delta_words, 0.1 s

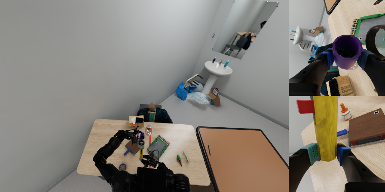R -2 1063 290, -86 28 43, 52 49 70, 30. L 1 924 421, 85 49 21, -27 73 -63, 39. Camera 1195, 2 72 70, 100 -2 0

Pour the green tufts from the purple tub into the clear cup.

R close 30 L right 2 up 7 near 6 tipaway 1 close 39
